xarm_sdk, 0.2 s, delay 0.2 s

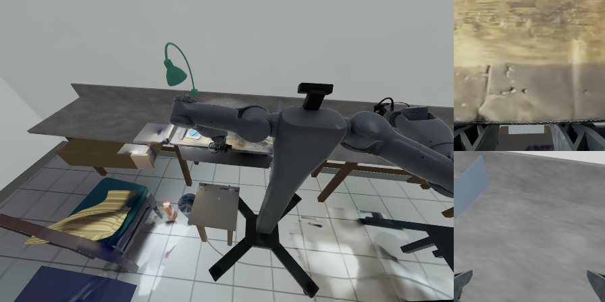R 350 -408 261, 76 30 -57, 35 -93 -2, 82. L 258 374 -34, 31 0 -95, 0 -100 0, 35. Camera -533 233 810, 69 9 -72, 13 -99 0
right.set_servo_cartesian([350.2, -407.6, 260.7, -177.7, -55.2, 18.9])
right.set_gripper_position(844)
left.set_servo_cartesian([258.1, 373.6, -33.7, -179.9, -17.9, -0.3])
left.set_gripper_position(359)

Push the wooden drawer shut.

left.set_servo_cartesian([227.1, 370.7, 28.2, -180.0, -16.9, -0.2])
left.set_gripper_position(783)
